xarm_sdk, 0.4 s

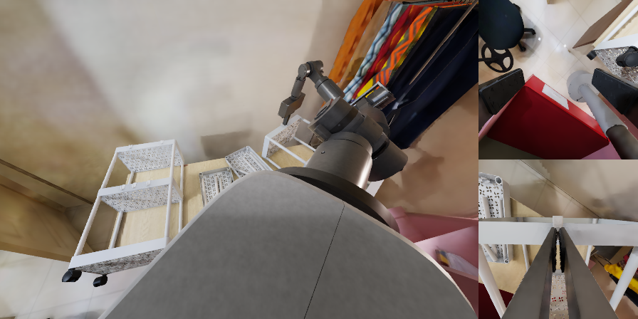R 300 -872 223, 8 -3 -100, -17 -99 1, 3. L 489 419 279, 5 -1 -100, 1 -100 1, 94. Base. Head -53 52. Camera 36 -49 843, 39 -51 -77, -80 -60 0
right.set_servo_cartesian([300.5, -872.4, 223.1, 179.2, -4.8, -9.5])
right.set_gripper_position(26)
left.set_servo_cartesian([488.6, 419.3, 279.5, 179.3, -2.7, 0.5])
left.set_gripper_position(848)
base.move(0.0, 0.0, 0.0)
head.move(-53.3, 51.5)

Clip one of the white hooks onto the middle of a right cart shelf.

right.set_servo_cartesian([293.5, -871.1, 222.6, 179.2, -4.9, -9.5])
right.set_gripper_position(0)
left.set_servo_cartesian([488.6, 419.2, 279.5, 179.3, -2.7, 0.5])
